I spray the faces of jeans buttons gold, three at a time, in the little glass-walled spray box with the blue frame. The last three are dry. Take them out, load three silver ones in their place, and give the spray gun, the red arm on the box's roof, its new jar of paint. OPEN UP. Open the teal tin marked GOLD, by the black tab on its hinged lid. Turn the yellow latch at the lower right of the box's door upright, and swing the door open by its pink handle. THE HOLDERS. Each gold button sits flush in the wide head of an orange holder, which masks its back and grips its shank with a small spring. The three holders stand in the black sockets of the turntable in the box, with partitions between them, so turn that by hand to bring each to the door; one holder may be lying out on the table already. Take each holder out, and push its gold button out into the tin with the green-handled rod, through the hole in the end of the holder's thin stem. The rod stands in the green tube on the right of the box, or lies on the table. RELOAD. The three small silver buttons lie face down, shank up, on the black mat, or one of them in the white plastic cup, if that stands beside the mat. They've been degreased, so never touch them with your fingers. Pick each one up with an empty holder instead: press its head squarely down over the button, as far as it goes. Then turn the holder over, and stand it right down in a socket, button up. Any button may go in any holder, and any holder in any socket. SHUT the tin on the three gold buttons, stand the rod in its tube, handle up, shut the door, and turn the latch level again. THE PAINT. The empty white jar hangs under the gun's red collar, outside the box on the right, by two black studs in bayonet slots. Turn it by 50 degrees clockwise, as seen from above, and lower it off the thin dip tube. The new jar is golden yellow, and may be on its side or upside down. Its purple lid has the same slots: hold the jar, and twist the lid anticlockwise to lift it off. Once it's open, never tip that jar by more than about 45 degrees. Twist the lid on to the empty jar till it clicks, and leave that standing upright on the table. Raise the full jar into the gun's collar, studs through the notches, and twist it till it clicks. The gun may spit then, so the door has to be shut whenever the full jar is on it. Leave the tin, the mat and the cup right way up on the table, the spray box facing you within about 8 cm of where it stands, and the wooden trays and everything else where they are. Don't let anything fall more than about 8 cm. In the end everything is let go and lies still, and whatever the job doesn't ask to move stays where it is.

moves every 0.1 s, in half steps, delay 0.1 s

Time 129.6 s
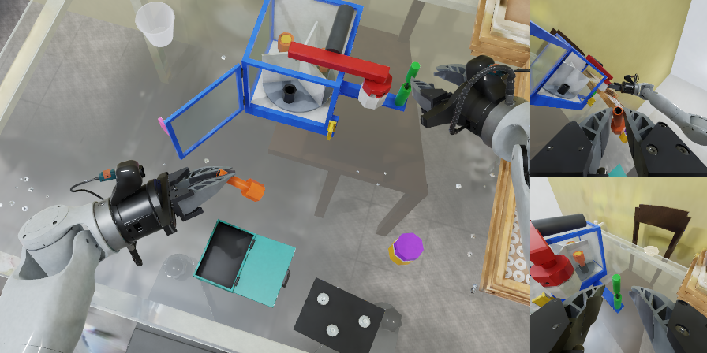C570 R561680358461552576589500546041e579641231 L489672315594487533518438424014e418664217

L605446444556558513490e441512623
L586470428557562519490e437498630
L560498417556564524490e435482637
L528528422556562528490e436464634
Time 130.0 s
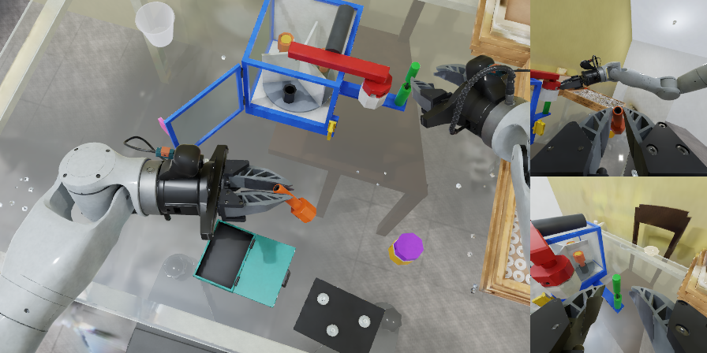C570 R561680358461552576589500546041e579641231 L508664303599494487486472405014e405665241

L493556431553558533490e437448624
L459574449548552536490e440436610
L431582469540546539490e444428595
L416578488534538538490e451426576
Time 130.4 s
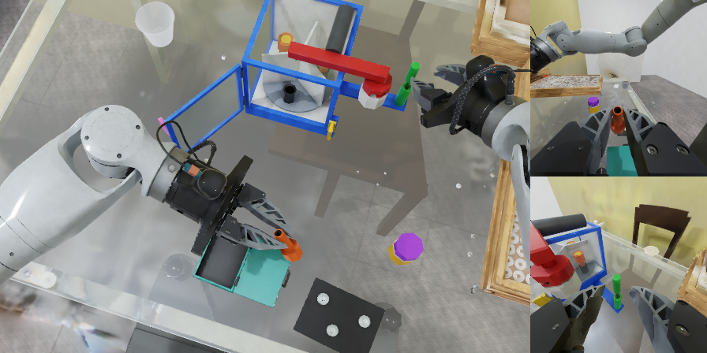C570 R561680358461552576589500546041e579641231 L506674291587523456456497410014e394656262

L409568503528532534490e457430560
L413554510522524527490e464438541
L429540512515516523490e474454526
L457524508508508514490e485472514
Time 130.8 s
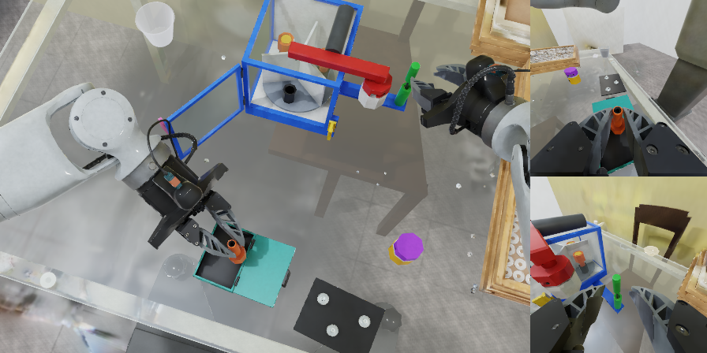C570 R561680358461552576589500546041e579641231 L486689290564554446435501424014e384642275

L485508504504502505490e493488506
hold
hold
hold
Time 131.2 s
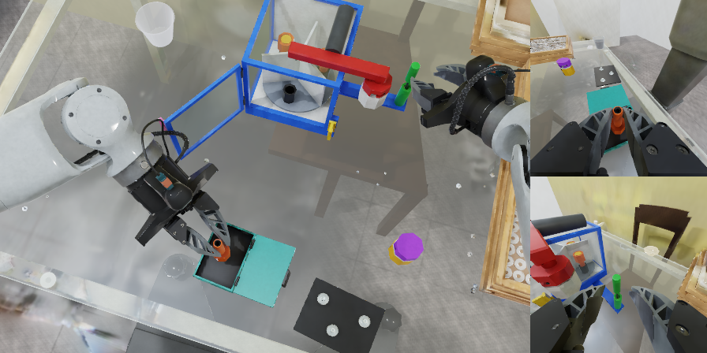C570 R561680358461552576589500546041e579641232 L483691291561558446434500425014e383639277

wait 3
R493508512500500500491
R484516523500500500491
R475520530500500500495
R478518531
R487510520500500500467
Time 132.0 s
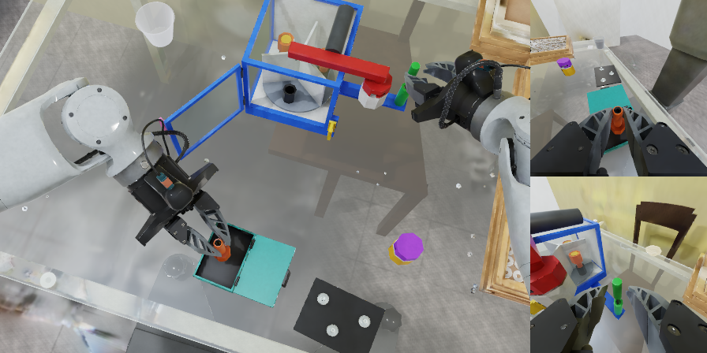C570 R559683362461552576589500546033e577642235 L483691291561558446434500425014e383639277

R494502510500500500467
R499500502500500500481
R496500501500500500488
R496500501500500500488
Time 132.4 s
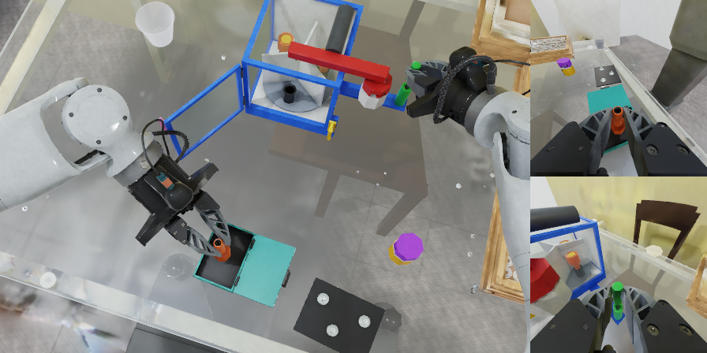C570 R558684364461553576589500546014e576642237 L483691291561558446434500425014e383639277

R496500501500500500488
R498478501
R498454501
R499436502
R501436502
R502436501
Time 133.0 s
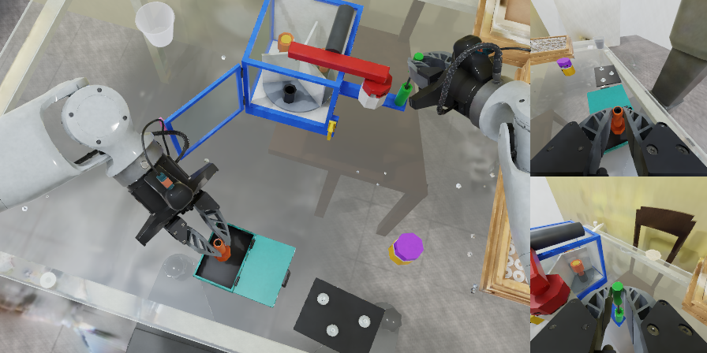C570 R557676364461553575589500546014e577641237 L483691291561558446434500425014e383639277

R502434501
R502456501
R504482501
R504498499
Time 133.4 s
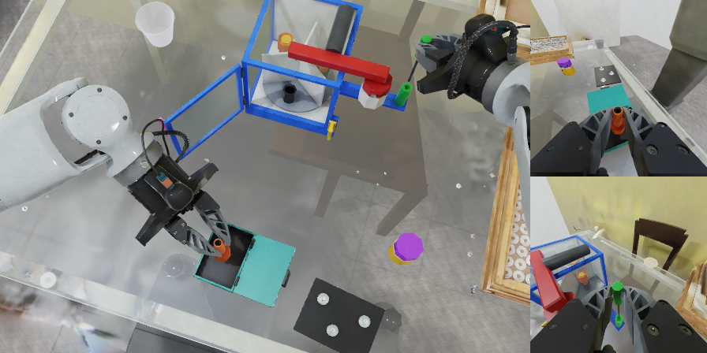C570 R557666364461552576589500546014e579638238 L483691291561558446434500425014e383639277

R504498499
R504498499
R504498499
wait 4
R488482479498490501490e514488490
R459450422490472503490e540464466
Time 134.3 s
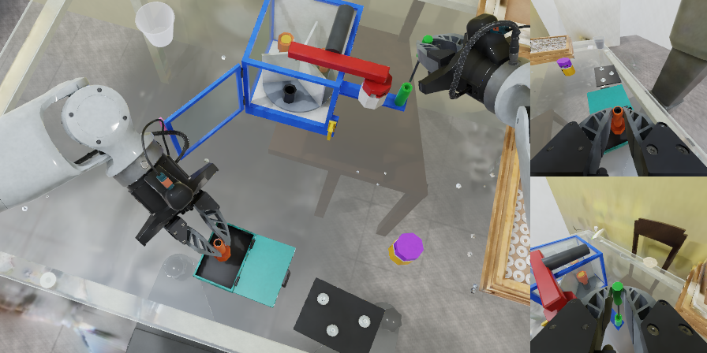C570 R557666363460553575588501547014e580637236 L483691291561558446434500425014e383639277

R440430374484458502490e555444445
R450444383485464500490e546450450
R480478445493484498490e520476476
R496500487
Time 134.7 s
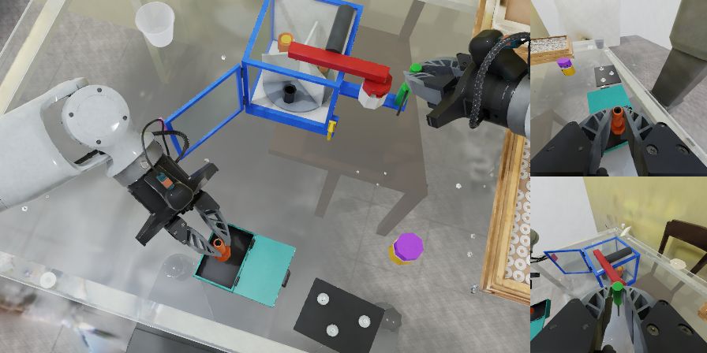C570 R547655344443557559575508565014e588629229 L483691291561558446434500425014e383639277

R498504499
R499504498
R499504498
R500504500
R500504500
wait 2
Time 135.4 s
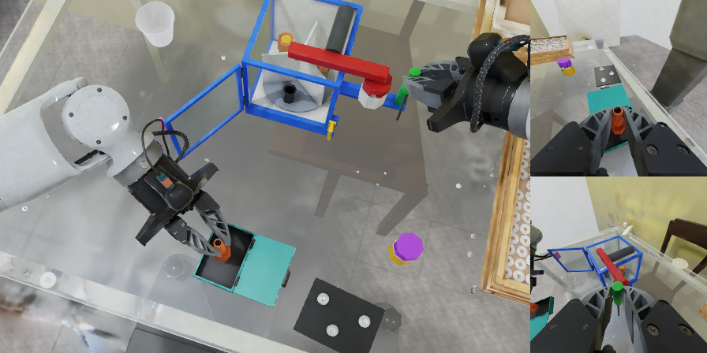C570 R547655343443558558575508566014e588629229 L483691291561558446434500425014e383639277

hold
R446504486502484501490e495506505
R322512436505444503490e486514523
R199516354509398504490e472524541
R292508388507428502490e480516531
R309504346507420504490e476516534
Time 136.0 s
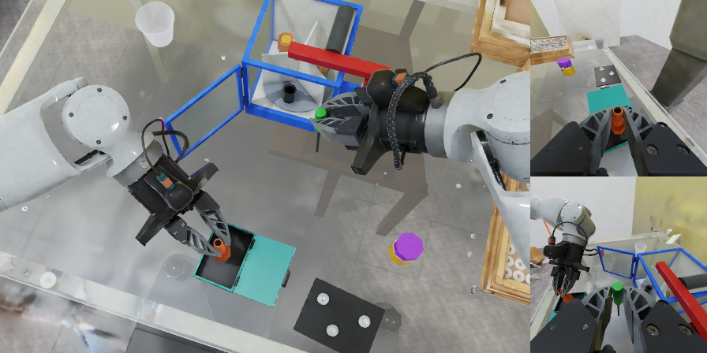C570 R511657326423555531540505591014e585632233 L483691291561558446434500425014e383639277

R305504293509402504490e473516539
R364502349504434505490e479514529
R441498417503466503490e490506515
R475498461502482501490e496502507
